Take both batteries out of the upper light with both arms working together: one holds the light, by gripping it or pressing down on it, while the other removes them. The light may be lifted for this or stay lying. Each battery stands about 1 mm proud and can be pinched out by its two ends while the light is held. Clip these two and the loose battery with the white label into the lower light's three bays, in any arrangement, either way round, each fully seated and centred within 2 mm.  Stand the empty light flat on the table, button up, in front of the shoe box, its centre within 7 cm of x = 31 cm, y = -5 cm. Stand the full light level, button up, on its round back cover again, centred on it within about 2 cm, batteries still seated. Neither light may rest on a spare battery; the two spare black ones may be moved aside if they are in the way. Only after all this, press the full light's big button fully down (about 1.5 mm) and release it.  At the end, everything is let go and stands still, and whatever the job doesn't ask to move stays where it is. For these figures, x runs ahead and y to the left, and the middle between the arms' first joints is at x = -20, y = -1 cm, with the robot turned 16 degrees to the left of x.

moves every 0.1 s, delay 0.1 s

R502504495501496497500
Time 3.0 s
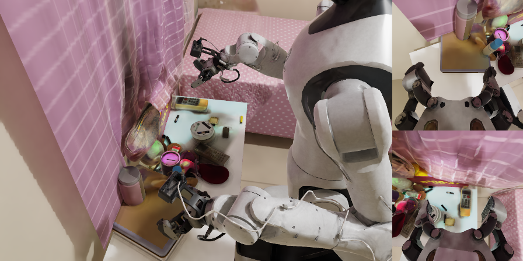C545 R494684510419558510510497599121e617678496 L483683363433561543552497586120e602667338

R504508490502493495500
R508515479504485490500
R511523469506478484500
R513525466508475482500
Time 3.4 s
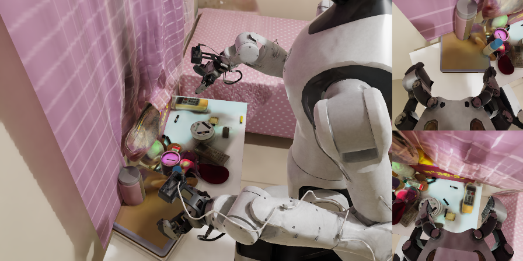C545 R497689503425567499493493600121e615677500 L483683363433561543552497586120e602667338

R512525464508475482500
R513526464507474482495e474488532
R512526463507474482495e469485533
R513526469509474482500
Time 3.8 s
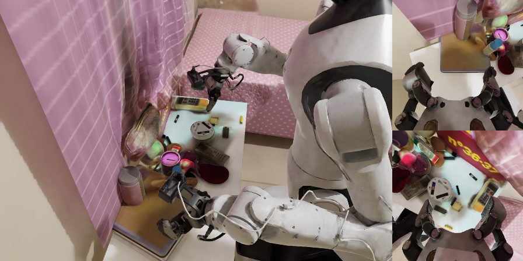C545 R503700488450585483455492589118e607674510 L483683363433561543552497586120e602667338

R512525467508474483500
R506524481507480486500
R502524495506484489500e467477522
R500517501504489493500
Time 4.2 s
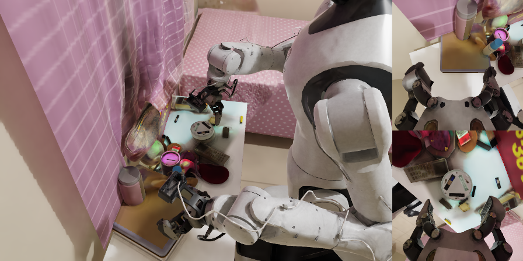C545 R508711477477595478428498569117e593666521 L483683363433561543552497586120e602667338

R499511503503494495500
R499505501501497498500e491492506
Re495493507
R499500503
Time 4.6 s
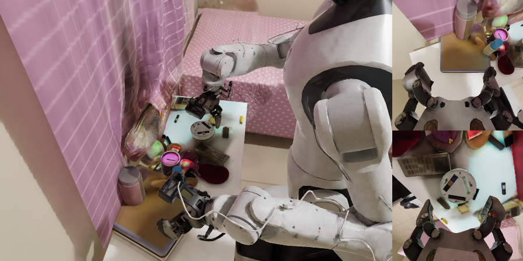C545 R508715477484596479422501562117e587663524 L483683363433561543552497586120e602667338

hold
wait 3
R498502497
R496505494
R494510491500501500492
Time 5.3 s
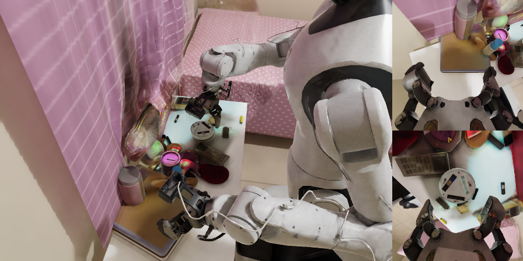C545 R507715477484597479422500562117e586662525 L483683363433561543552497586120e602667338

R493513491501501500492e487491504
R496514494500500500491e488487509
R498513502501499500495
R500510503
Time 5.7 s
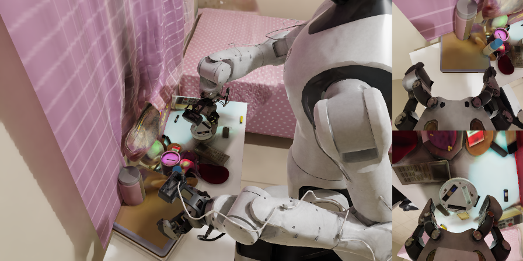C545 R505720473484596479422500563107e583660525 L483683363433561543552497586120e602667338

R500506501
R500503499e496493506
R501502499e496492506
R500500503
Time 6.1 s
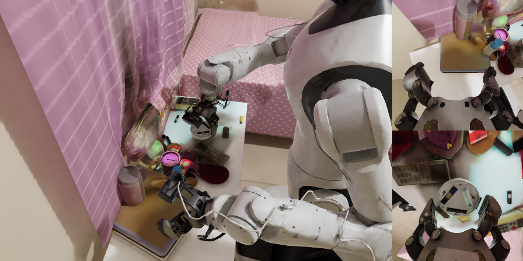C545 R505722473484596479422501563106e583659526 L483683363433561543552497586120e602667338

hold
hold
hold
R500500500500500500464
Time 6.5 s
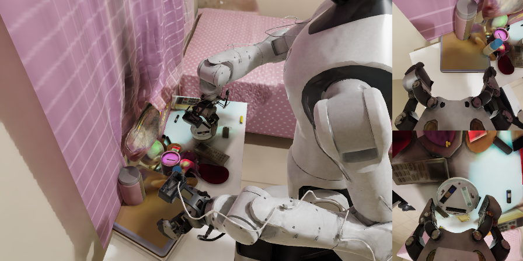C545 R505722474484597480422500563106e582658527 L483683363433561543552497586120e602667338

R500500500500500500464
R500500500500500500476
R500500500500500500485
R500500500500500500485
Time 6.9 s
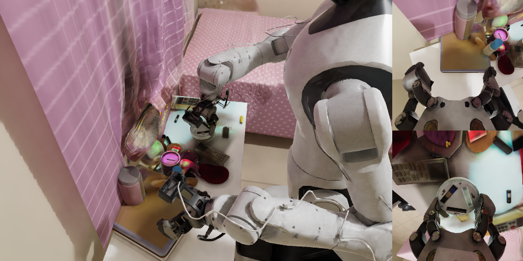C545 R505722474484597480422500563086e582658527 L483683363433561543552497586120e601667338

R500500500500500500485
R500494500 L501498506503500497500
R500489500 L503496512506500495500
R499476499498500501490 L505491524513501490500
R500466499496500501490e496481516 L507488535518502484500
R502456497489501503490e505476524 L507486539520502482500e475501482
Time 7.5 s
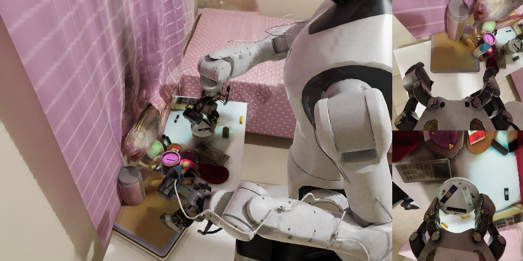C545 R506716473485596477422502563082e583656529 L486681370441562552550478584120e598668337

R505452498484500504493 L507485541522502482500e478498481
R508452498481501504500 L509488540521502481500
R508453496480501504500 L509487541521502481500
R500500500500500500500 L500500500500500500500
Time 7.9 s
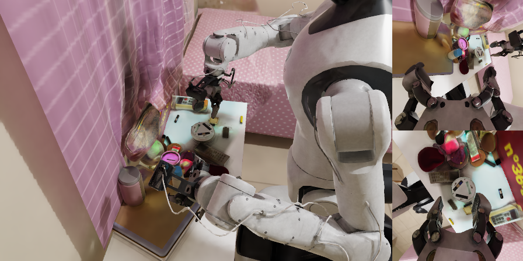C545 R509695470479585451422516561071e588648537 L490675389461555574538437567120e589669334

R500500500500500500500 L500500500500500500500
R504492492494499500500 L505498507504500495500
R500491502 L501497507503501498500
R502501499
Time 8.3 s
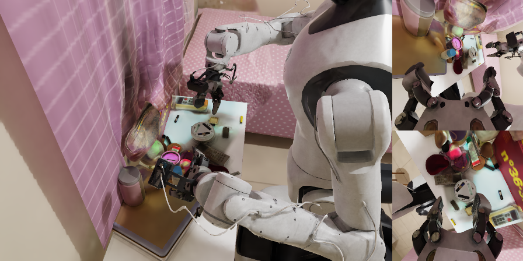C545 R508694471479585451423516562071e590647539 L491675389461555574539437567120e587669335

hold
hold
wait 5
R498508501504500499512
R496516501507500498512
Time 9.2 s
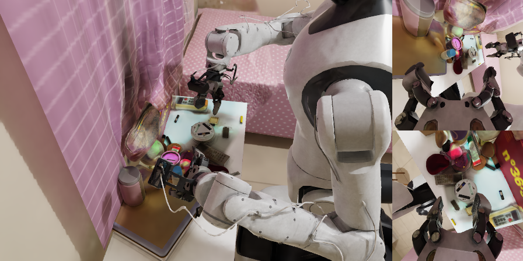C545 R509695470479585452422515561073e589648538 L490675389461555574539437567120e587669335

R493530501513501496538
R491541502519501495531
R495536499516500495520e473501487
R498527498511500497500e479495493
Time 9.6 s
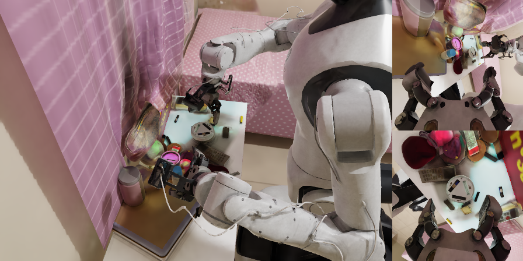C545 R506708471484594470424507564109e582651533 L490675389461555574539437567120e587669335

R498516503508501499500
R500510501505501499500
R499504501
R499502501e496494502
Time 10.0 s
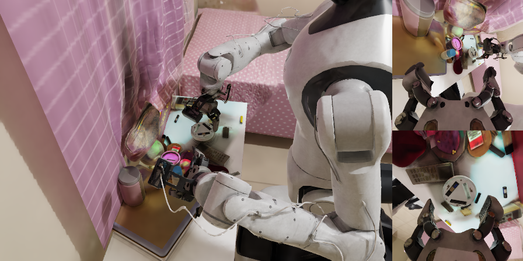C545 R506714471485597480424502565112e577650531 L490675389461555574539437567120e587669335

R499500502e497494503
R499500503
R500500503
R500500502
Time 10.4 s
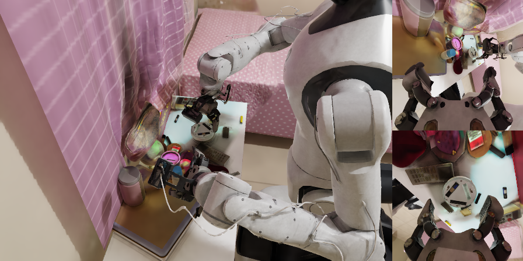C545 R506714471485597480424502565112e577649532 L490675389461555574539437567120e587669335

hold
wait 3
R500504501
R500508501500500501500
R500513501501500502496
